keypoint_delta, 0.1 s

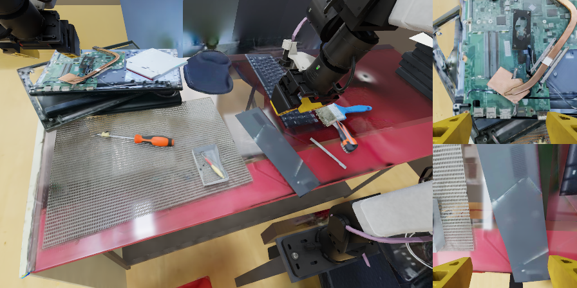R 208 311 349, -14 98 13, 93 8 35, 60. L -305 287 422, -10 89 45, 98 0 21, 60. Camera 463, 10 79 60, 99 -13 0

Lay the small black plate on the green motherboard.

R500500500496500498504501502 L500500500504500500496500498
